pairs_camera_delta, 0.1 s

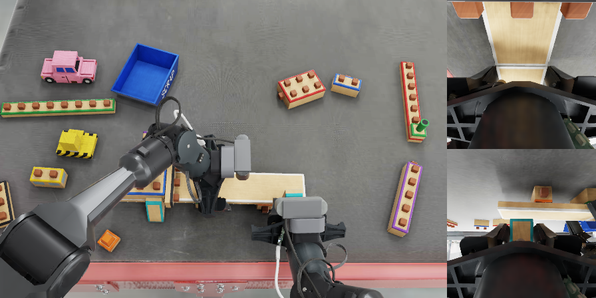R 127 108 802, -4 -50 86, -100 2 -4, 31. L 0 78 864, 38 41 83, 0 -90 44, 63. Camera 840, 3 -46 -88

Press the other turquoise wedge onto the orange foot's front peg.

R: rotation rx=+0.0 ry=-0.1 rz=-0.1 grip=-31 | L: position x=-2 y=+2 z=-7 rotation rx=-1.5 ry=-0.2 rz=+0.5 grip=-41
